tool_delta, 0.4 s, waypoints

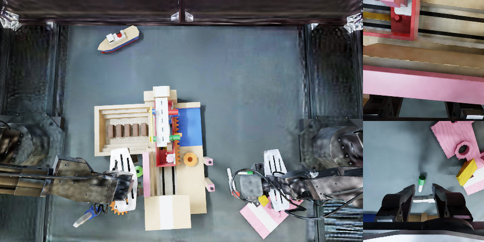R 224 650 -87, -28 96 -4, 11 -1 -99, 29. L -133 641 -79, 2 100 1, 16 1 -99, 48. Camera 699, 0 99 12, 100 0 0

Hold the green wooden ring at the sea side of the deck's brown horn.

R505497503501501500501 L496499508500500502501
